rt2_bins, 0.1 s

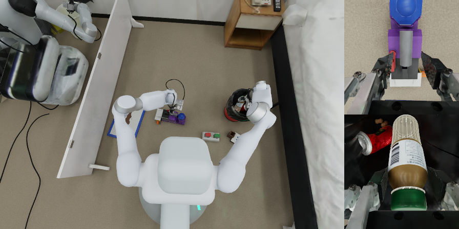R 593 -527 250, 14 6 -99, -8 100 5, 53. L 495 33 196, -3 -10 -99, -98 19 1, 45. Camera 29 30 1491, 32 1 -95, 5 -100 0

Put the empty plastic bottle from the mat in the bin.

0 127 128 125 127 129 128 64 128 127 128 128 128 128 144
